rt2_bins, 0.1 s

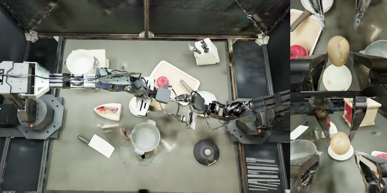R 27 -105 136, 18 93 -33, 98 -19 1, 53. L 41 -46 130, -10 -49 -86, -98 21 0, 39. Camera -186 -8 1001, 28 1 -96, 2 -100 0

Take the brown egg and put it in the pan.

0 129 136 125 128 128 128 0 128 128 128 128 128 128 108
